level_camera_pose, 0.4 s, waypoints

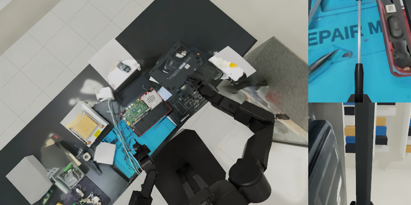R 217 1076 292, -74 7 67, -5 -100 5, 9. L -109 1175 -128, -40 69 60, 83 0 56, 6. Camera 1194, 0 99 12, 100 0 0
R554769323426507567495400505009 L473794218460569560583500556006

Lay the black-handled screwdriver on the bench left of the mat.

R563768336425506566496400504000 L473789218461570560583499555000
